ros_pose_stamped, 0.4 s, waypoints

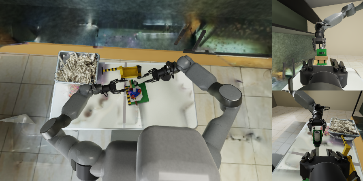R 520 3 285, -18 80 -57, 97 24 3, 39. L 477 116 279, 24 -97 -1, -97 -24 -2, 61. Camera 70 47 1388, 32 0 -95, 5 -100 1
right_pose: {position: {x: 0.5200, y: 0.0025, z: 0.2847}, orientation: {x: -0.541, y: -0.703, z: -0.293, w: 0.357}}
right_gripper: {position: 0.0387}
left_pose: {position: {x: 0.4767, y: 0.1158, z: 0.2792}, orientation: {x: 0.554, y: -0.443, z: 0.561, w: 0.427}}
left_gripper: {position: 0.0612}

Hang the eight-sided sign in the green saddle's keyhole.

right_pose: {position: {x: 0.5475, y: -0.0535, z: 0.2184}, orientation: {x: -0.674, y: -0.569, z: -0.369, w: 0.293}}
right_gripper: {position: 0.0393}
left_pose: {position: {x: 0.4405, y: 0.1221, z: 0.2712}, orientation: {x: 0.498, y: -0.577, z: 0.554, w: 0.335}}
left_gripper: {position: 0.0503}
